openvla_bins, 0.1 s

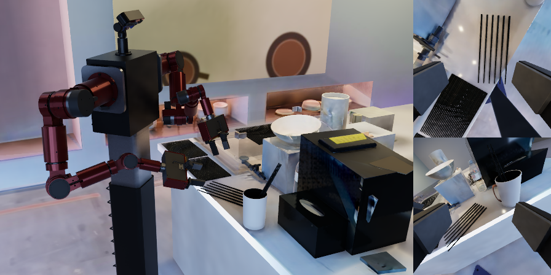R -27 144 1725, 92 20 33, 12 67 -73, 78. L 64 53 1997, 32 94 10, -57 28 -77, 78. Camera 915, 0 -94 -34

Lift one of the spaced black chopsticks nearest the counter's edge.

128 128 128 128 128 128 254 126 131 126 129 129 128 254
